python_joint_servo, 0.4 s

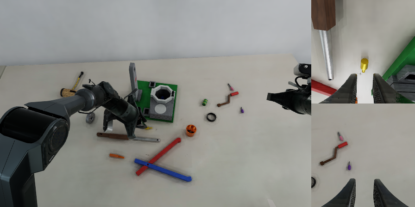R joints -12 72 -48 0 30 0, 332 -378 223, 66 -14 -74, -22 -97 -1, 23. L joints -14 125 -77 -45 45 -79, 368 55 43, 1 -50 -87, 100 1 0, 21. Camera -2 27 714, 56 -3 -83, -5 -100 0
right.servo_j([-0.209, 1.256, -0.834, -0.004, 0.522, 0.006])
right.gripper.move(0.023)
left.servo_j([-0.247, 2.178, -1.345, -0.782, 0.786, -1.382])
left.gripper.move(0.021)

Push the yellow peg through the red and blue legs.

right.gripper.move(0.024)
left.servo_j([-0.258, 2.206, -1.357, -0.797, 0.776, -1.354])
left.gripper.move(0.020)
